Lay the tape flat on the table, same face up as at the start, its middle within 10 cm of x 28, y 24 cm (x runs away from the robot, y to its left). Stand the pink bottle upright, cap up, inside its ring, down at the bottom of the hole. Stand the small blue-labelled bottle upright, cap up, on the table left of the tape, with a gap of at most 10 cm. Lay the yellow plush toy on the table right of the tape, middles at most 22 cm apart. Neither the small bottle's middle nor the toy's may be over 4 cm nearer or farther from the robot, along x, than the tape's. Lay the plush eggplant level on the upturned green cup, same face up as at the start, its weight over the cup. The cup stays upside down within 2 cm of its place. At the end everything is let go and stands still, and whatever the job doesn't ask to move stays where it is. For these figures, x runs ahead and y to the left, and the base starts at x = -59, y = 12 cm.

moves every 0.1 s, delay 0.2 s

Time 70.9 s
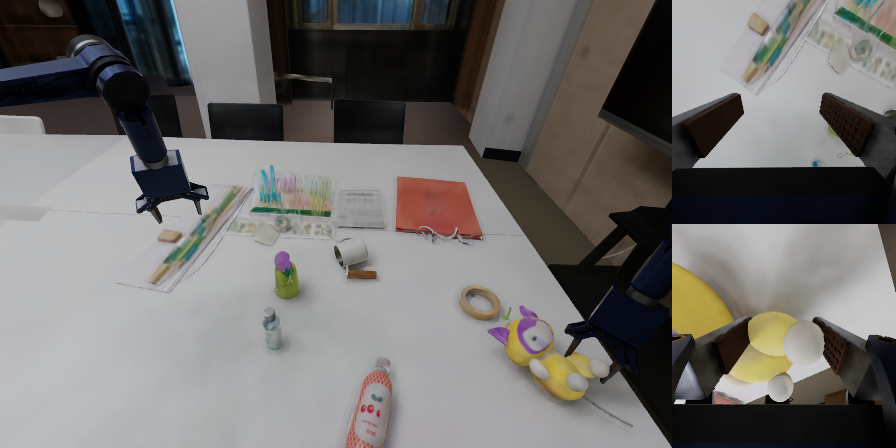C536 R629656341481597483567500426058 L412607400484592535591500542075 E500539

R500489501
R500489501
R500493501
hold
hold
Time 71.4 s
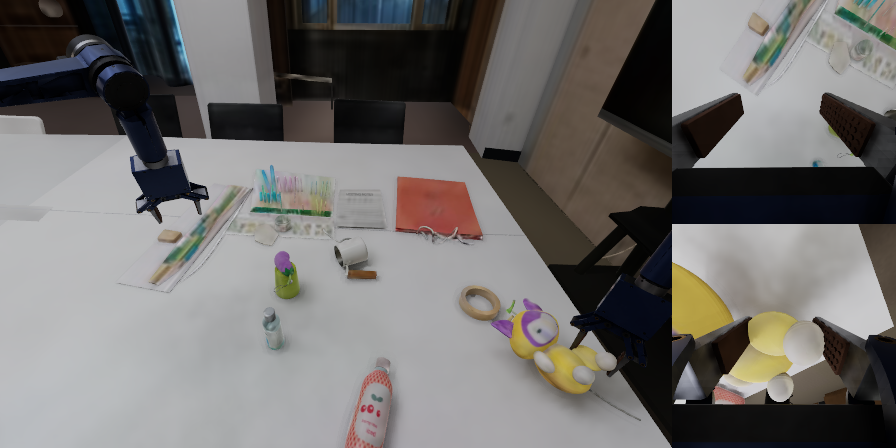C536 R629650341481597483567501426058 L412607400484592535591500542075 E500539

hold
R495502502
R481504509
R463505517499500501490
R445505523
R431505525
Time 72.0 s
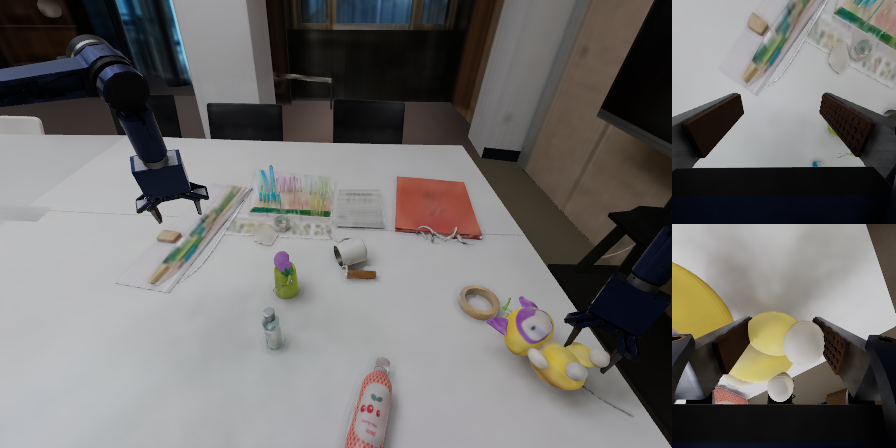C536 R624650343481597483566500425058 L412607401484592535591500541075 E500539

R421503524
R416500520
R417497516
R422495510
R433494505501498499490
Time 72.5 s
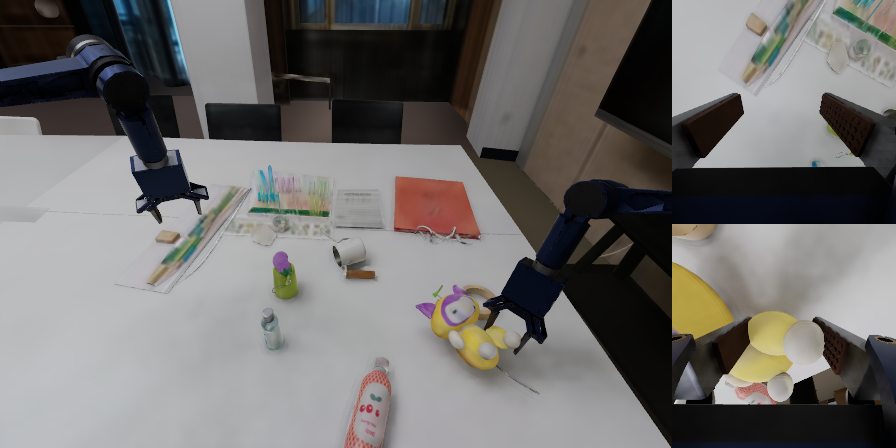C536 R585652353480596483566500425058 L412607400484592535591500542075 E500539

R449495502
R469497500
R488499500
R497500500
hold
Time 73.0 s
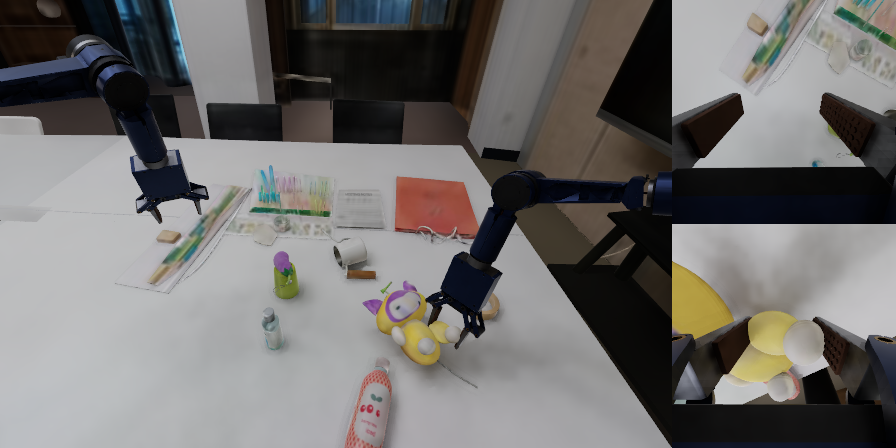C536 R559650354481597483568500426058 L412607400484592535591500542075 E500539

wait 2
R500506500
R500512500
R500514499
R500514499
R500515499
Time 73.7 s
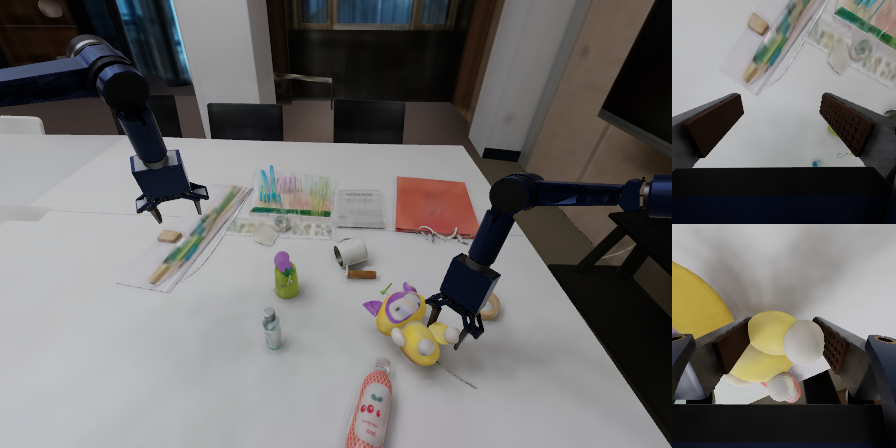C536 R559652354481597483567500426058 L412607400484592535591500542075 E500539

R500510499
R500508499
R500508500
R500508500
R500506500
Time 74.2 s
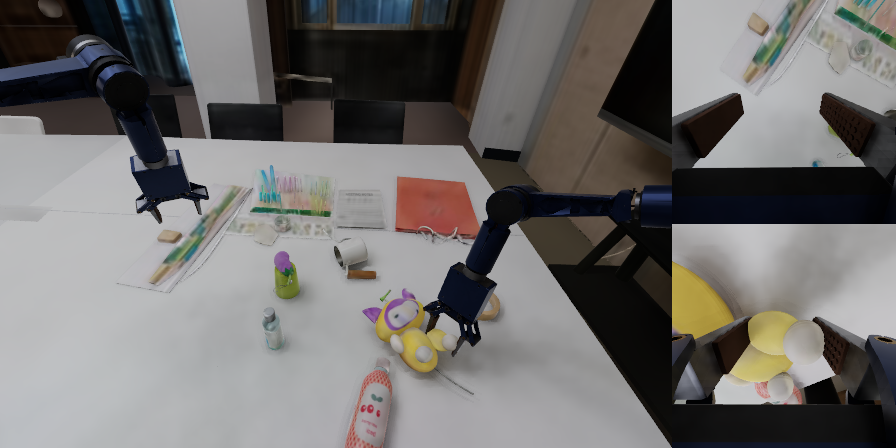C536 R559658354482597483567500426058 L412607400484592535591500542075 E500539

R500504500
R500503500
R500502500501500500518
R499501499500500500518
R499500499500500500514
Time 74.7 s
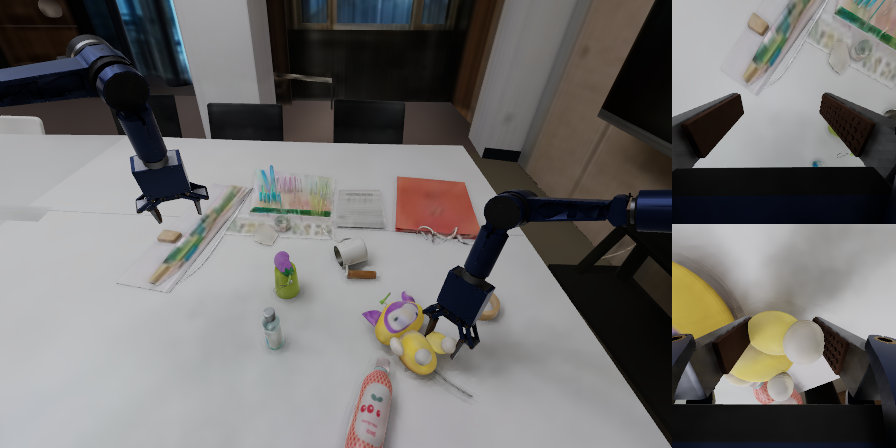C536 R559660355482597483567500426059 L412607400484592535591500542075 E500539

hold
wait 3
R501495501
R502489502
R502486502
R502489502
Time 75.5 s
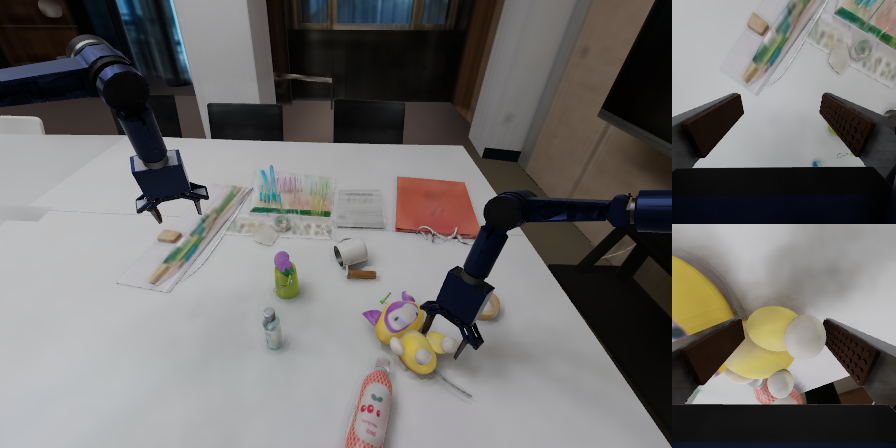C536 R559659355482597484567500426074 L412607400484592535591500542075 E500539

R501489502
R500487500
R500486500
R500486501
R500486501
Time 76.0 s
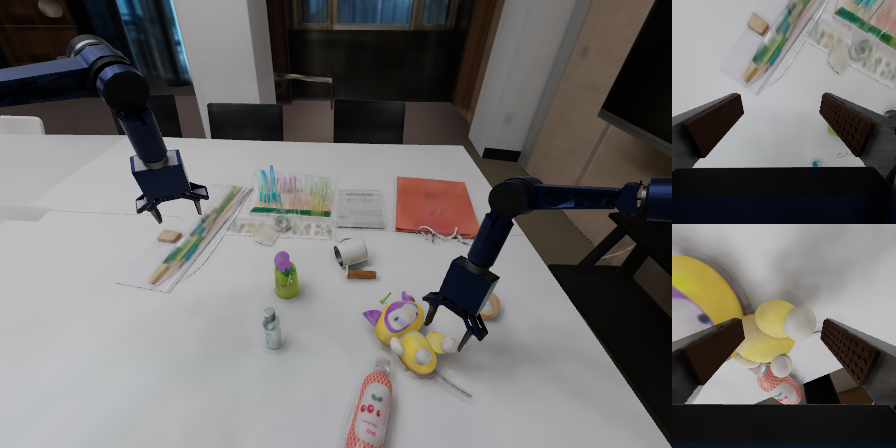C536 R559653355481597484567500426074 L412607400484592535591500542075 E500539

R500486501
R501486500
R500492500
R500498501
hold
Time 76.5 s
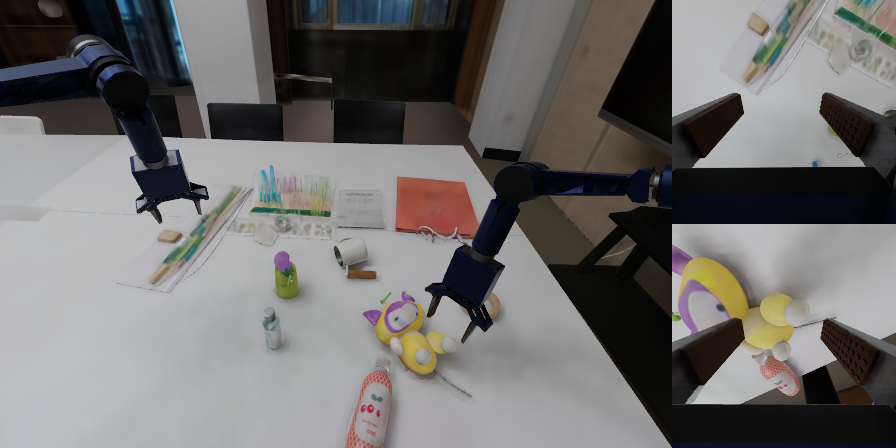C536 R560646355481597484567500426074 L412607400484592535591500542075 E500539

hold
R517508516498512502500
R565526553496540505500
R620539577498560504500
R587526545499537500500
R561515522500521499500
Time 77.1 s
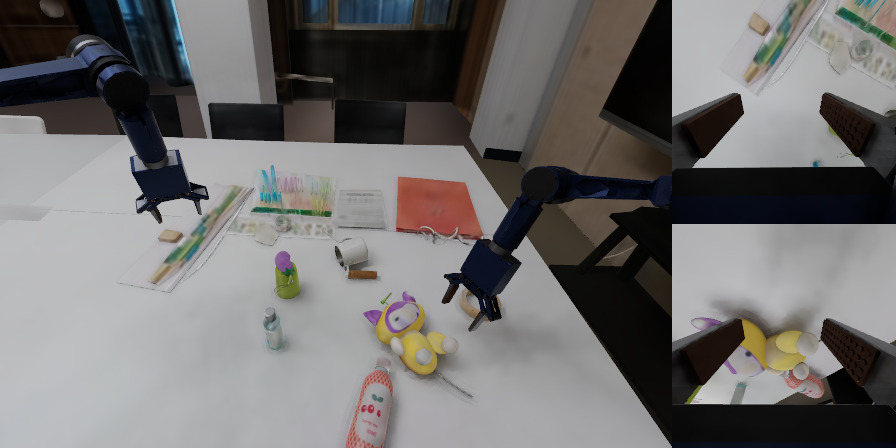C536 R576652370471595489535500406074 L412607400484592535591500542075 E500539

R532507513500512500500
R515503504500504499500
hold
hold
hold
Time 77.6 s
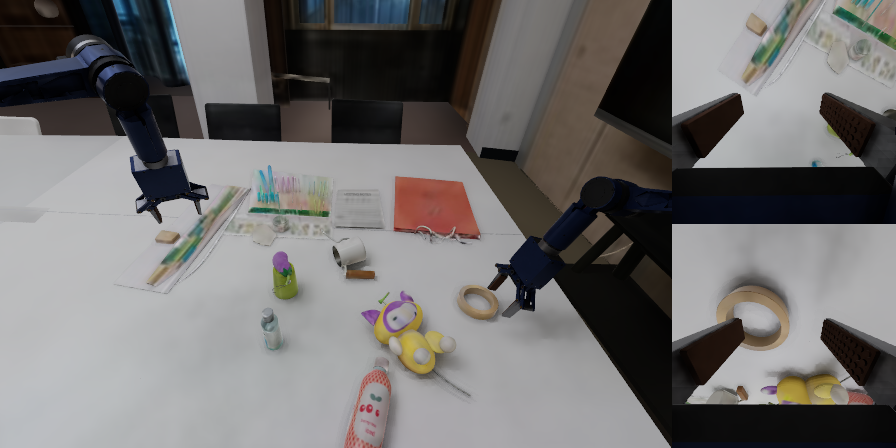C536 R601658383471596499503500400074 L412607400484592535591500542075 E500539

hold
R496502499500501500492
R493504499500501500492
R494504499500500500484
R495505499499500500484
R496506500499500500484
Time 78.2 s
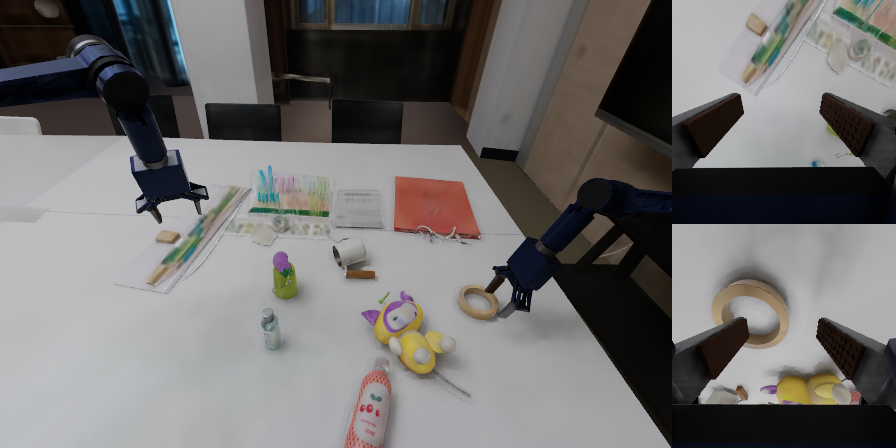C536 R599658382470595499502500400065 L412607400484592535591500542075 E500539

R497507500500500500484
R498506500500500500490
R498505500500500500495
R498505500
R499505500
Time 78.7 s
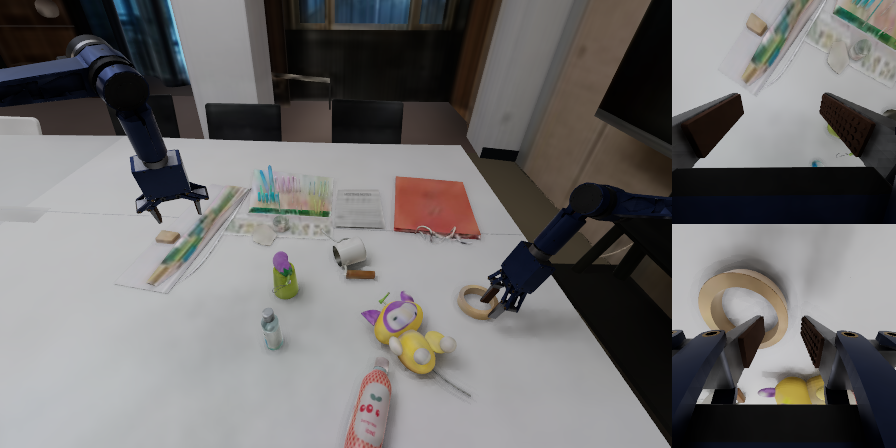C536 R596661382470595499503499400038 L412607400484592535591500542075 E500539

R499504500
R499504500
R499503500
R499503499
R499503500
